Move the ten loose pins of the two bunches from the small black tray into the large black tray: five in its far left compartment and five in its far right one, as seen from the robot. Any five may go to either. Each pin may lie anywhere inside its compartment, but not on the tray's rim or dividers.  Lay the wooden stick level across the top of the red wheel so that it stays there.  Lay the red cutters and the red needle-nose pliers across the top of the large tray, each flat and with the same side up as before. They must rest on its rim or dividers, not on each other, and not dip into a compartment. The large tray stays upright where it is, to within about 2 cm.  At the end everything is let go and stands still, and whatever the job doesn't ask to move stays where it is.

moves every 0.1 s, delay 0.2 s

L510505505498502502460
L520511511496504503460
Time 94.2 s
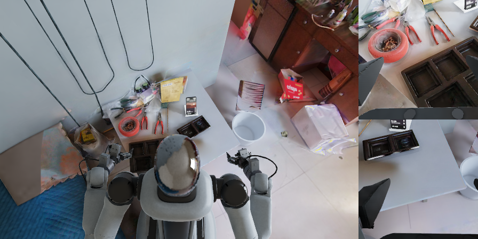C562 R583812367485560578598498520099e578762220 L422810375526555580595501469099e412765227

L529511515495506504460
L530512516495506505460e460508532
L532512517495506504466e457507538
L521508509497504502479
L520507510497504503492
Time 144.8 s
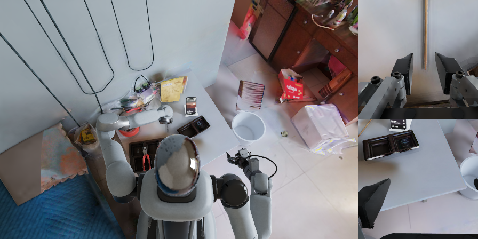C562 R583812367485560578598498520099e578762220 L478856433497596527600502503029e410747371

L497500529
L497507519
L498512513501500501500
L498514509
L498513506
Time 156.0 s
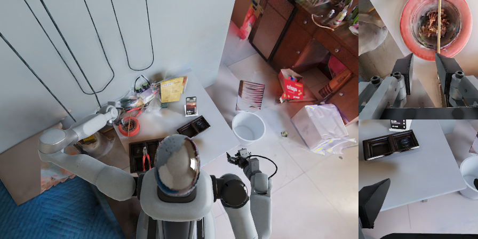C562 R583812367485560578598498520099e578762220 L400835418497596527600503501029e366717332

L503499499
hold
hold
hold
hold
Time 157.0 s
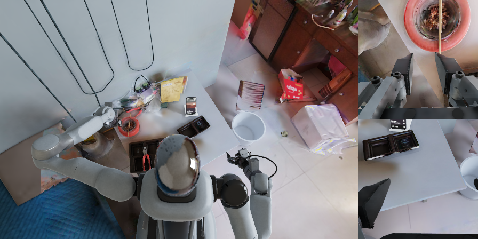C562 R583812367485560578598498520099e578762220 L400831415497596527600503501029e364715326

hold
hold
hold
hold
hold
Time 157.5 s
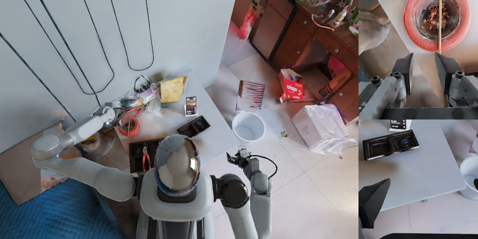C562 R583812367485560578598498520099e578762220 L400831415497596527600503501029e364715326

done
